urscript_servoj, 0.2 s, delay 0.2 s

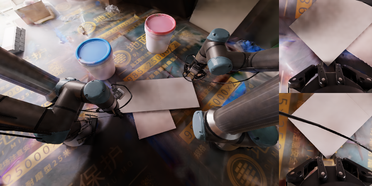R joints 85 -87 141 -143 -89 34, 355 -277 17, -2 3 -100, 63 78 1, 41. L joints -11 -119 163 -134 -88 119, 109 183 18, 4 -1 -100, -63 -78 -1, 40. Camera -64 32 651, 43 3 -90, 2 -100 -2
servoj([1.4753, -1.5098, 2.4646, -2.4947, -1.5463, 0.5926]) # right
rq_move(137) # right
servoj([-0.1851, -2.0756, 2.8392, -2.3419, -1.5331, 2.0740]) # left
rq_move(137) # left

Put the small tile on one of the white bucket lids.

servoj([1.4471, -1.4897, 2.4378, -2.4652, -1.5377, 0.5641]) # right
rq_move(138) # right
servoj([-0.1623, -2.0251, 2.8297, -2.3993, -1.5124, 2.0971]) # left
rq_move(138) # left
